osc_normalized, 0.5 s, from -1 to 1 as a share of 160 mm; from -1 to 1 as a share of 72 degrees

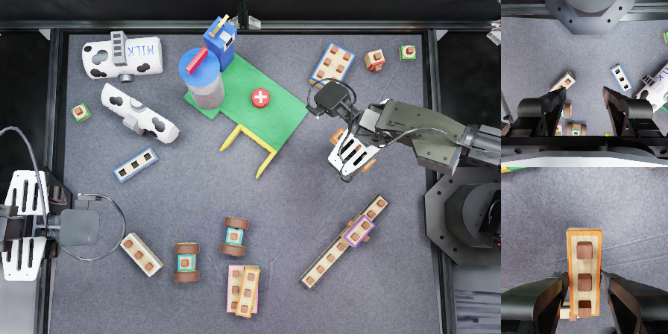R 129 -213 96, -1 -2 -100, 71 -71 1, 31. L -11 307 201, -1 -4 -100, 100 0 -1, 53. Camera 2 -9 844, 12 0 -99, 0 -100 0

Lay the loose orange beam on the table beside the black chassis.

[-0.737, 0.465, -0.002, 0.009, 0.000, 0.167, 1.00, -0.003, -0.005, 0.000, 0.000, 0.000, -0.003, -1.00]
